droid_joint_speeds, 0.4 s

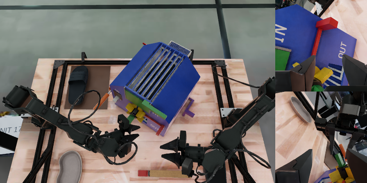R joints 45 82 45 14 49 -40, -169 -94 219, 12 96 -26, 56 15 82, 42. L joints -25 96 63 -3 -44 32, -85 9 188, 38 -82 -44, -61 13 -78, 34. Camera -299 -2 1020, 43 1 -90, 1 -100 -1

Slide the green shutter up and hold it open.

[-0.10, -0.18, -0.06, 0.29, 0.13, -0.92, 0.48, 0.10, -0.20, -0.09, 0.01, -0.23, 0.60, 0.57]
